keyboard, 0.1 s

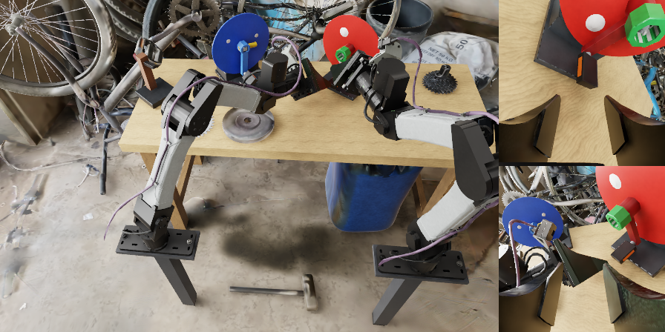R 212 617 808, -24 -1 97, 84 50 21, 52. L 170 731 886, 78 20 59, 54 -70 -47, 57. Camera 1332, -5 78 62, 100 6 0

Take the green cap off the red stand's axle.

L> f1
